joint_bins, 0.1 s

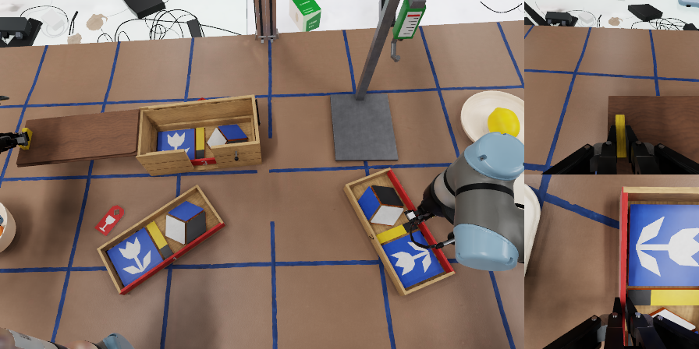R joints 75 -84 137 -144 -90 144, 404 -345 30, -1 0 -100, -35 94 1, 7. L joints -49 -108 -125 -3 67 29, 600 584 135, 64 5 -77, 8 -100 0, 13. Camera 177 -12 798, 42 4 -91, -2 -100 -5

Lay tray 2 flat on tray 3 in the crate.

128 126 127 131 128 129 1 128 128 128 128 128 128 0
